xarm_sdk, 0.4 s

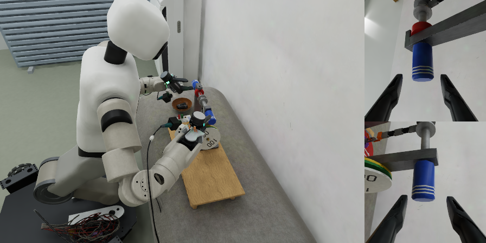R 279 -122 268, 66 73 -18, 28 -1 96, 44. L 299 154 246, 48 -80 37, 57 -3 -82, 45. Camera 41 -712 827, 19 73 -66, 97 -25 0
right.set_servo_cartesian([279.2, -121.7, 268.4, 100.9, -12.5, 135.5])
right.set_gripper_position(828)
left.set_servo_cartesian([299.4, 154.3, 245.7, -66.0, 26.1, -137.9])
left.set_gripper_position(845)

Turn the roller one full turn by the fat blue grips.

right.set_servo_cartesian([279.4, -121.9, 268.5, 101.0, -12.5, 135.5])
right.set_gripper_position(850)
left.set_servo_cartesian([318.3, 124.4, 259.2, -66.3, 25.9, -138.0])
left.set_gripper_position(850)
